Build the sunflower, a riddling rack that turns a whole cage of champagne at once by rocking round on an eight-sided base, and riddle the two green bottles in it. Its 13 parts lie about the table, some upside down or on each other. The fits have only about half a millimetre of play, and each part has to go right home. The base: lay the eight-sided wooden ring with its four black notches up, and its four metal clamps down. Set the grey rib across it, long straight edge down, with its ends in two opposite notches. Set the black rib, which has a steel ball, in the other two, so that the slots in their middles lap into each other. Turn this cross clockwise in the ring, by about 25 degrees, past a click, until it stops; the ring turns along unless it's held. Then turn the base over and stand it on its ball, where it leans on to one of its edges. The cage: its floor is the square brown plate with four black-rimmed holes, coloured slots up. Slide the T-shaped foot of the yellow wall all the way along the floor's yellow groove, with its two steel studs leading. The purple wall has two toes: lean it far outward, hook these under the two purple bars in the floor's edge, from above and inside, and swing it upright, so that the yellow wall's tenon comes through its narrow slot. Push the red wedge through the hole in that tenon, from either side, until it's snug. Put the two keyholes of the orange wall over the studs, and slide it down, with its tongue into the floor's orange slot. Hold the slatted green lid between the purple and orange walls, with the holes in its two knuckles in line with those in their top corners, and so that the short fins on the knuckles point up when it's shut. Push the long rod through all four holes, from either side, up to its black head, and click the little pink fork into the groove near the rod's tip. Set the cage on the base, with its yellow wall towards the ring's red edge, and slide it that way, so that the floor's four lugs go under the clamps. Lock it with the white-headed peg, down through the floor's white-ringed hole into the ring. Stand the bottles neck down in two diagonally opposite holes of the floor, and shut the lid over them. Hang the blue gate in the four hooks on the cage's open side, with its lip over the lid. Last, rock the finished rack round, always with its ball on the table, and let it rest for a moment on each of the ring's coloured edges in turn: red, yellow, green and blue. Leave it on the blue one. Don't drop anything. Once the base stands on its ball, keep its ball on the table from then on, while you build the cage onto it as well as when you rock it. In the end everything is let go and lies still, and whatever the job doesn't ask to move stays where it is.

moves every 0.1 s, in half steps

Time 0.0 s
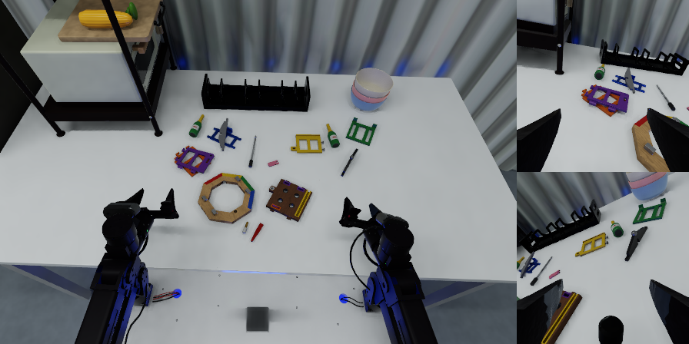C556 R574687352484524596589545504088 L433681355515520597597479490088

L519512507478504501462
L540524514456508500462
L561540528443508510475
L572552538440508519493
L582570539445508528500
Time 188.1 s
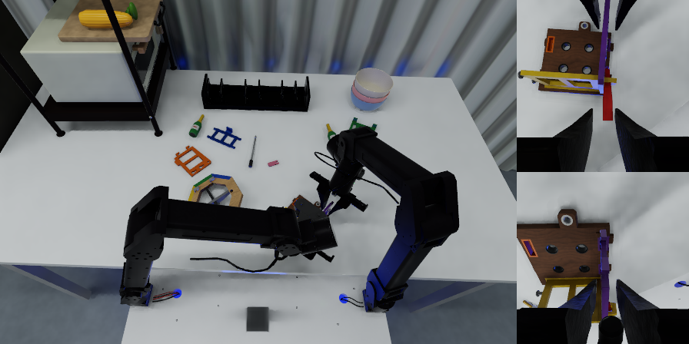C556 R551695346477592469575497434020 L534690327529587539581500441022

R489490495499500508500 L445474597492502513500
R492492497 L435484624490506514500
R496496499 L426490632488508512500
R498496498 L421490626487510508500
R505476507 L415490615489512506500
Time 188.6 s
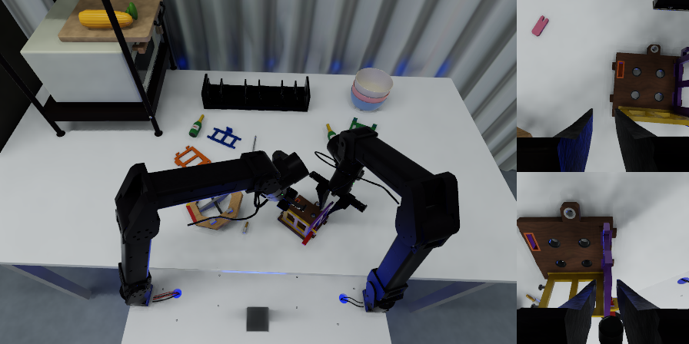C556 R550694346475592469575498434021 L517687357521592532581502441022

R512456514 L409492612490514501500
R516450516 L402500605492514499500
R518454512 L397504601493514497500
R511476505 L392514592497514494500
R508494499 L389522588499514492500
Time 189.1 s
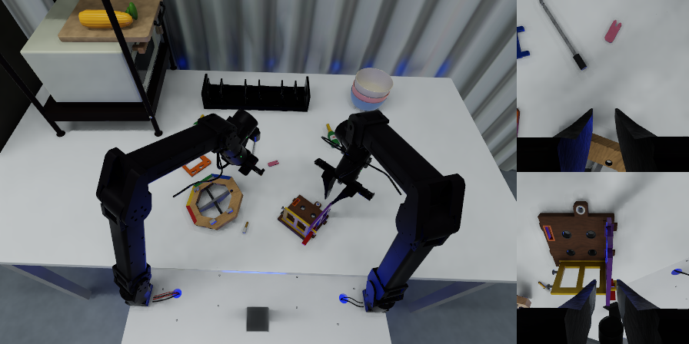C556 R552684349473592470575500434021 L491689382522594526577499437022

R506502497 L386530579503514490500
R504504501 L385534573506516487500
R504504501 L379540560508514487500
R504504501 L376536554512514486500
L375536542514514488500
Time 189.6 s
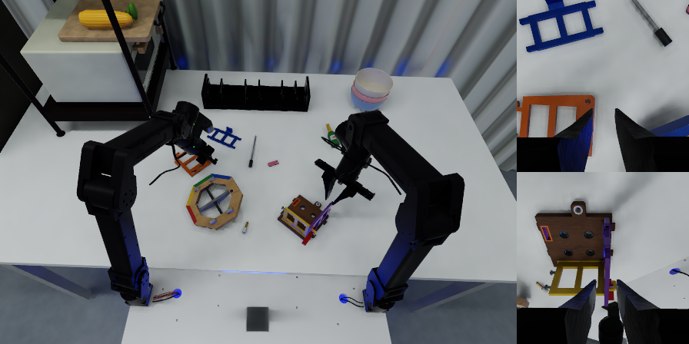C556 R553684349474591469575499434021 L459698397529591529574497432022

L377534534517514490500
L406526519515512490500
L435516511513510492500
L477504505509508493500
L499498504505506493500
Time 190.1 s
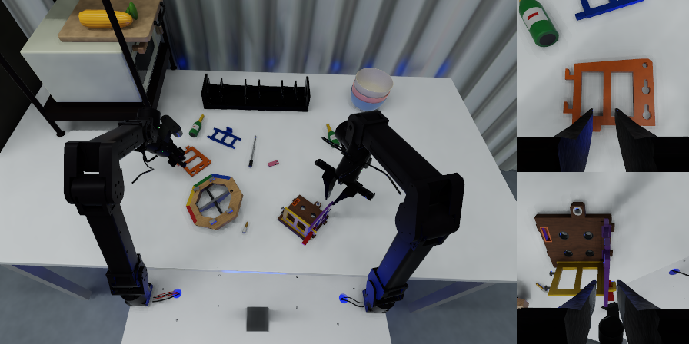C556 R553685349474592469575499434021 L439704401533588534571501429022

L510496503503504493500
L510496501501504494500
L510496501501502494500
L510496501501502494500
L506498501
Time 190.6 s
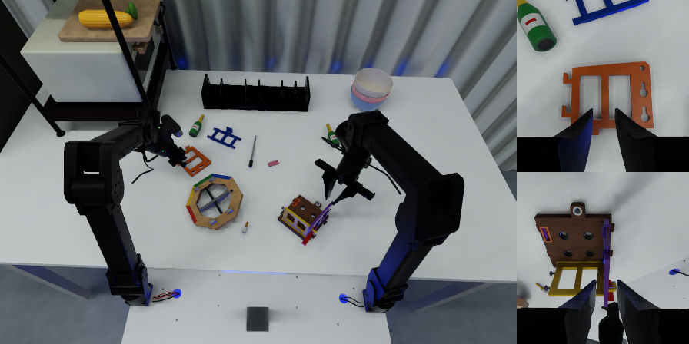C556 R553685349474592469575499434021 L440703401535587535570500428022

hold
hold
hold
hold
L507516505
L512526510
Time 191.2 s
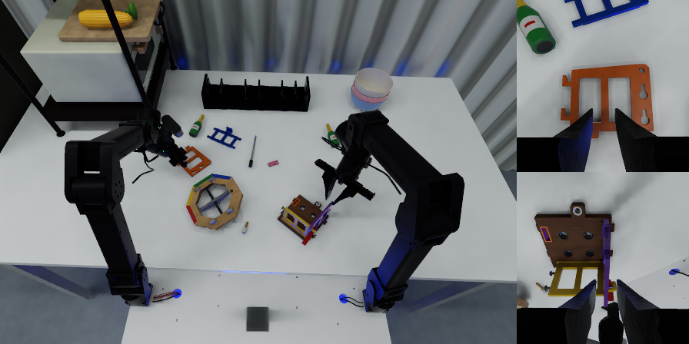C556 R553685349474592469575499434021 L441705402536586535569500428022

L512526510
L509522509
L505518509
L505518507
L503514508
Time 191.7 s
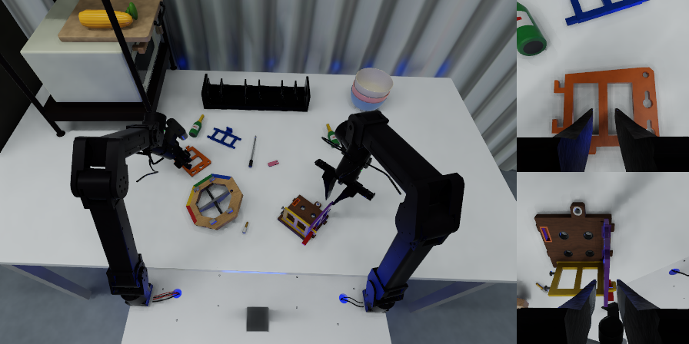C556 R553685349474592469575499434021 L443709403537586535569499428022

L505514507
L505514507
L503514508
L501512506
L499506504
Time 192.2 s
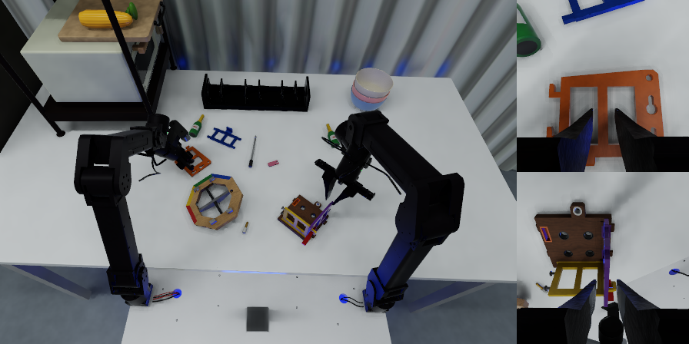C556 R553685349474592469575499434021 L445712404537586535569499428022

L499502504
hold
hold
L498500502500500502478
L500500502500500502478
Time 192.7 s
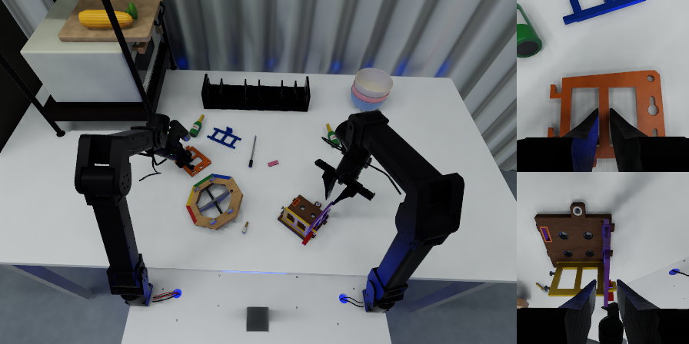C556 R553685349474592469575499434021 L444712405537586535569500428010

L500500500500500502489
L500502500500500500492
L498502500500500500492
L500500498500500500492
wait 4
R482492519509496507500 L504478499
R465484539518492514500 L508456499500504498492
R435466566534482525500 L532432497507514491492
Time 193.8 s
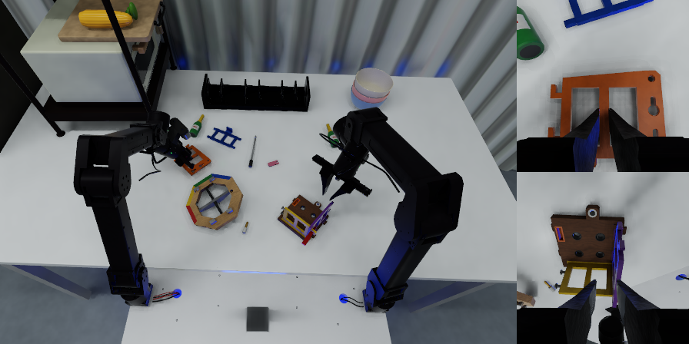C556 R549683354471592475577507437021 L445708405537586535569500428009

R413454581543476532500 L558418496514526482492
R397440585550472537500 L593402485520540471492
R394432582550470539500 L610388476525550464492
R393420570550468539500 L614376466529554462492
R394414564552466539500 L611372458529554462492
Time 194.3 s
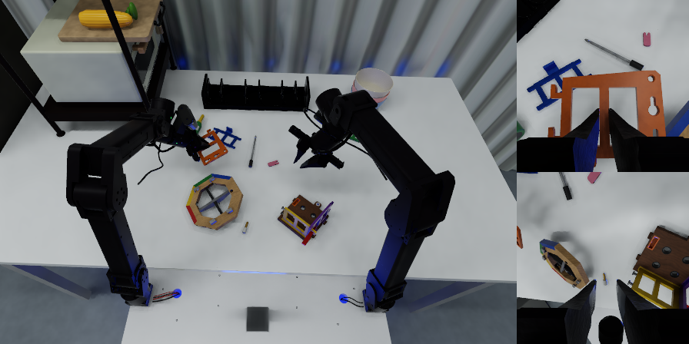C556 R527668372449586500581547465021 L465686400565569532543502410009

R392406550552464539500 L601372445529554462492
R393400543552464539500 L596370436529554462492
R401400528547466536500 L583374428529552464492
R410402519545468534500 L572378423529550464492
R431424510534474525500 L552404436522540471492
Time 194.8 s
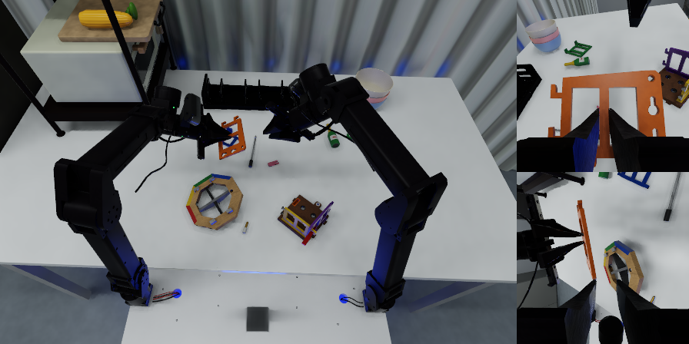C556 R506648379427568513569573506021 L484659387589543515508516402009

R448442505525480521500 L535428451515530478492
R472470502514488512500 L518462471508516489492
R486484502509492507500 L508480485503508493492
R492490501505496503500 L503488492
R492492501505496503500 L503490493
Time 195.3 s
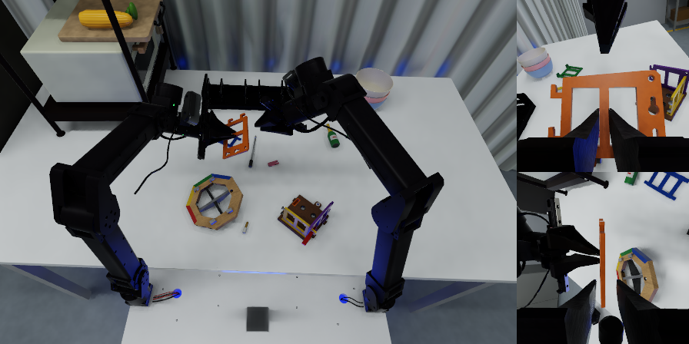C556 R502643380423563513564575515021 L487653383593537509501520402009

R494494501 L503490493
R494494501 L503490493
R494494499 L501490494
R496496501 L501494496
R496496501 L502496498
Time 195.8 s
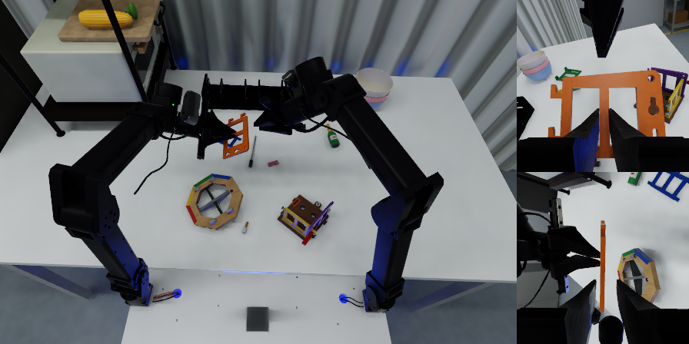C556 R501642380422562513563576517021 L488652382593535507500520402009

hold
hold
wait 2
R486510500
R474518500
R474520500
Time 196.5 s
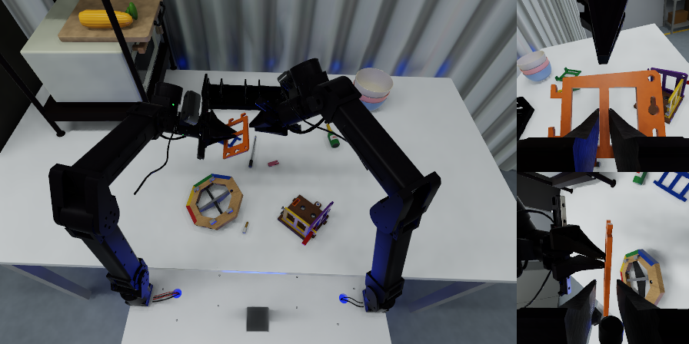C556 R498643379421561512562576519021 L488652382593535507500520402009

R480520505
R485518506
R486518504
R486516504
R495512505
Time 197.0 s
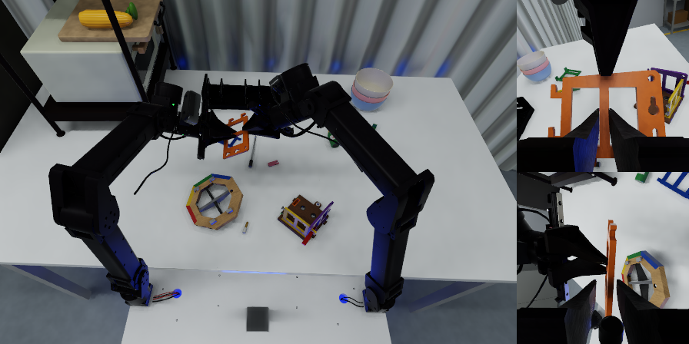C556 R494646379421561512562576519021 L488652382593535507500520402009

R495512505
R493514505
R489516506
R493516505
R499510504
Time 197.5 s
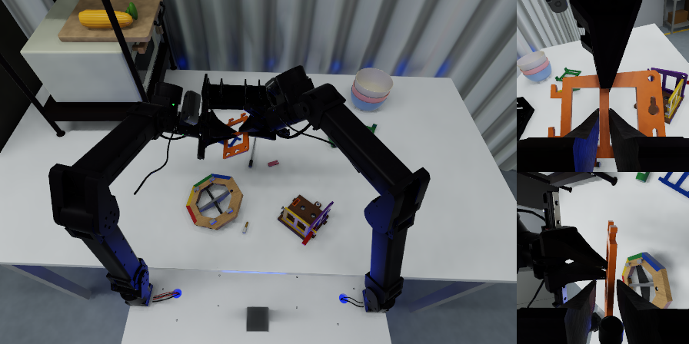C556 R491648380421561512562576518021 L488652382593535507500520402009

R503506504
R503506504
R502506502
R502506502
R502504502
hold
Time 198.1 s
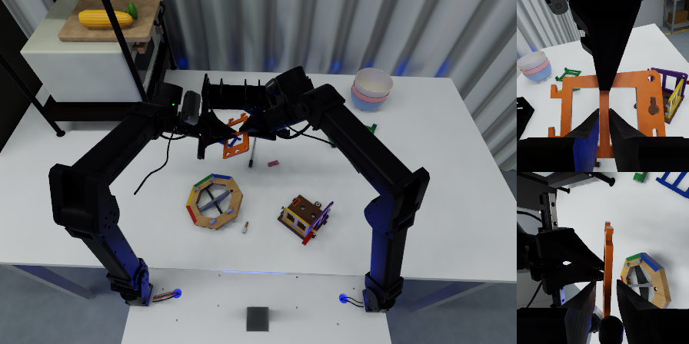C556 R492649380422561513563576517021 L488652382593535507500520402009

hold
R500500500498502500479
R500500500498502500480
R500500500500500500491
R500500500500500500495
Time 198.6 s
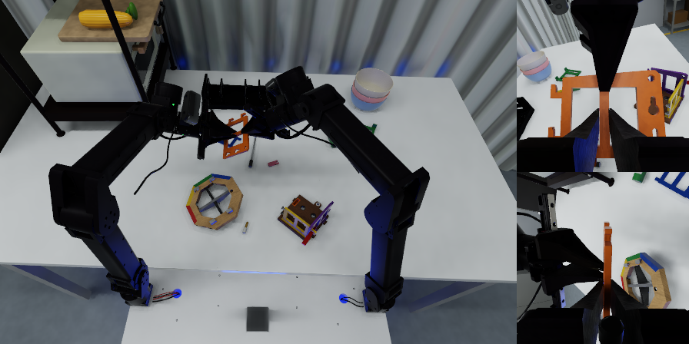C556 R492649380422561513563576517006 L488652382593535507500520402009

R500500500500500500495
R500500500500500500495
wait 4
L500500500500500500514
L500500500500500500514
L500500500500500500512
hold
hold
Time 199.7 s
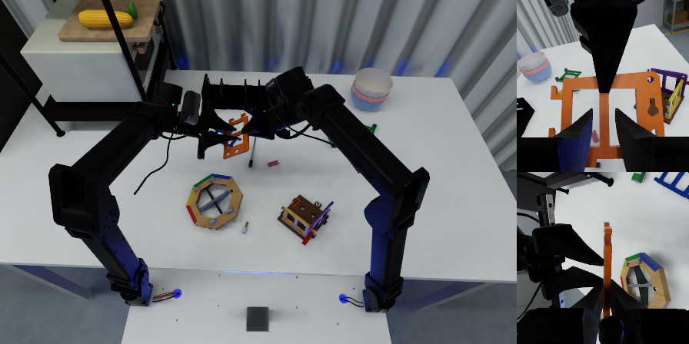C556 R492649380422562513563576516006 L488652382593535507500521402023

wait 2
L473492498
L449484495500500502500
L460488473516508514500
L486500447530518526500
R510526497489510492495 L522520426551532543500
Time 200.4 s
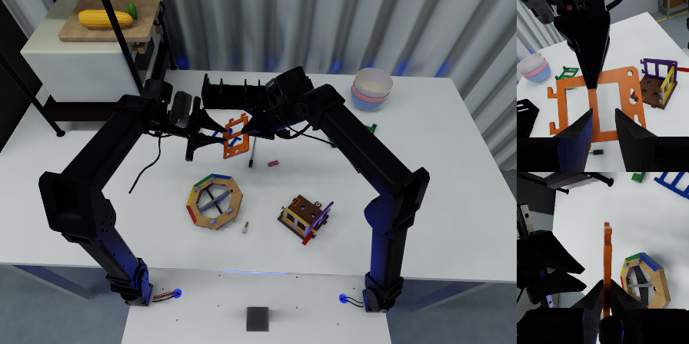C556 R492649380423562513563576516006 L483649376590543506491533406023

R519554493477522481495 L539536418564540554500
R544596484460540461495 L550556426571548557500
R563620475450552448495 L550566440573550556500
R586628464447562437495 L554572456574550554500
R599626456450564432495 L559566463578552550500
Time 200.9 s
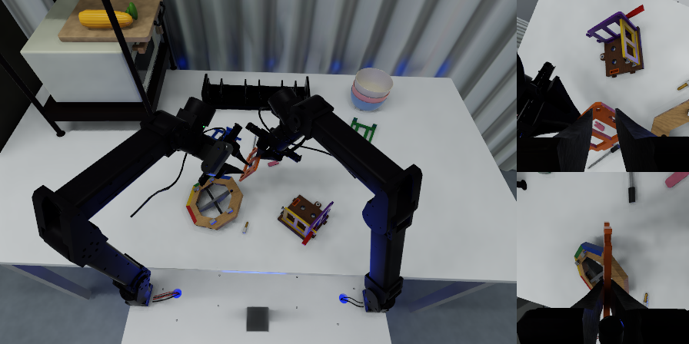C556 R504672375453587510582548470006 L497661359568573507440561449023

R608610450460562429495 L566558466581552545500
R613594446468560428495 L570554468583552543500
R598564454477546441495 L576546469584552539500
R581546462485534454495 L582540468586550536500
R560532469494518473495 L596544464586550536500
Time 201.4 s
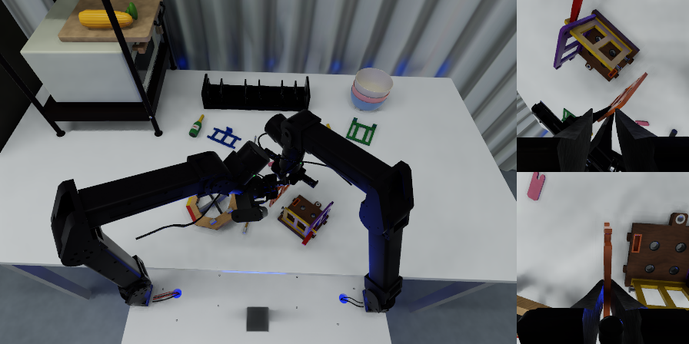C556 R523689365495600501577504437006 L516673347553579530415549521023

R548526471498510484495 L608546462588548536500
R528508484501504494495 L609552460581542531500
R516500496 L605554459575538528500
R510498501 L578540467557526520500
R512498498499502494495 L553528476542516514500
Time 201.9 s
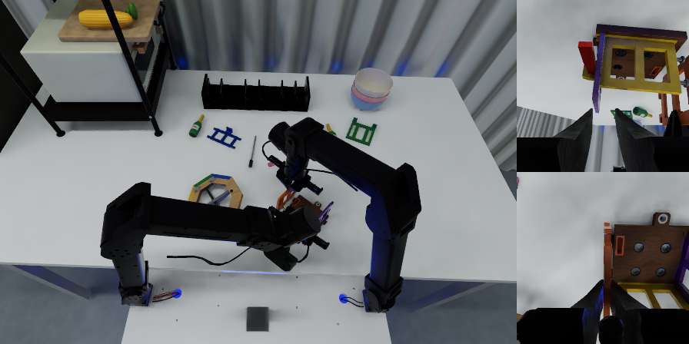C556 R526692362498600500576502435006 L539685335551568553423508564023

R512498498499502494495 L523508495525506507500
R512498498499502494495 L507502503513500504500
R510498499 L497500508507498503500
R506498499 L495502509
L495504507
